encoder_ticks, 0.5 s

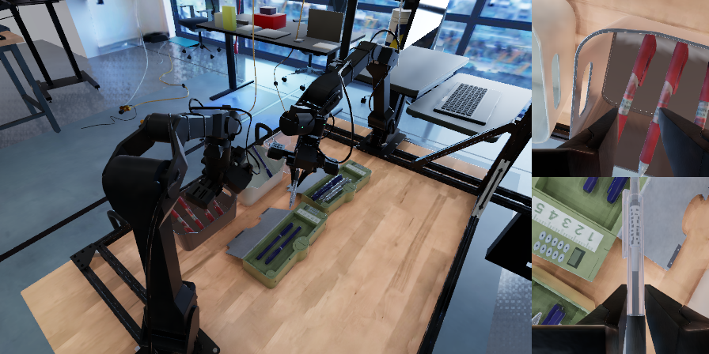R joints -7 116 94 -49 0 -37, 59 2 114, 3 33 -94, 86 47 19, 10. L joints 30 98 72 -51 -10 107, 203 162 113, 26 -10 -96, -20 97 -15, 24. Camera -258 517 629, 49 -59 -64, -77 -63 0
1973,3370,3123,1491,2043,1625,10,2391,3168,2866,1473,1930,3270,24

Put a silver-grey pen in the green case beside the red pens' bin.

2016,3475,3238,1530,2042,1812,0,2396,3167,2828,1496,1869,3432,24
